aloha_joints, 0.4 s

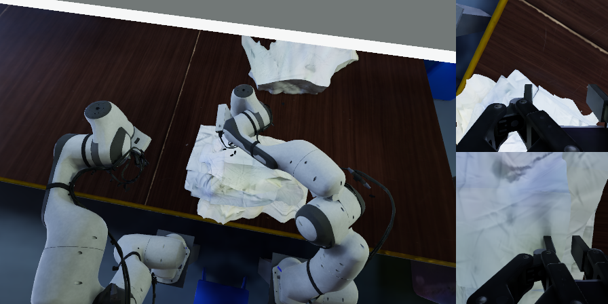R joints 3 30 38 -86 -19 110 128, 575 67 266, 1 0 -100, 100 8 1, 27. L joints 5 -37 12 -136 7 100 72, 339 429 395, 0 0 -100, 87 50 0, 63. Camera 82 29 1218, 38 7 -92, 18 -98 0
[0.087, -0.640, 0.204, -2.376, 0.123, 1.744, 1.254, 0.71, 0.056, 0.523, 0.658, -1.502, -0.331, 1.914, 2.227, 0.31]

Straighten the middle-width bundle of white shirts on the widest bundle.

[0.087, -0.640, 0.204, -2.376, 0.123, 1.744, 1.254, 0.70, 0.054, 0.503, 0.669, -1.466, -0.313, 1.856, 2.218, 0.70]
